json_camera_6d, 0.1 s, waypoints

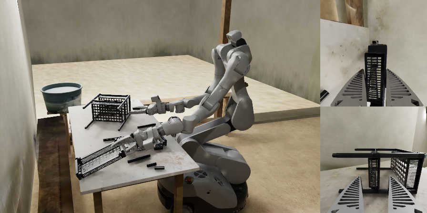R -194 30 2033, -98 10 18, 14 -34 93, 74. L -226 228 1466, -92 40 0, -36 -83 -43, 58. Base. Camera 828, 0 -94 -34
{"right": {"position": [-0.194, 0.030, 2.033], "rotation": [-0.153, -0.934, -0.321, 0.136, -0.342, 0.930], "gripper": 0.074}, "left": {"position": [-0.226, 0.228, 1.466], "rotation": [0.166, 0.393, -0.905, -0.359, -0.830, -0.426], "gripper": 0.058}, "base": [0.000, 0.000, 0.000]}

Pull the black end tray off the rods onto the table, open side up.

{"right": {"position": [-0.194, 0.029, 2.032], "rotation": [-0.156, -0.933, -0.324, 0.135, -0.345, 0.929], "gripper": 0.075}, "left": {"position": [-0.228, 0.245, 1.471], "rotation": [0.168, 0.393, -0.904, -0.360, -0.829, -0.427], "gripper": 0.053}, "base": [-0.001, 0.000, 0.001]}
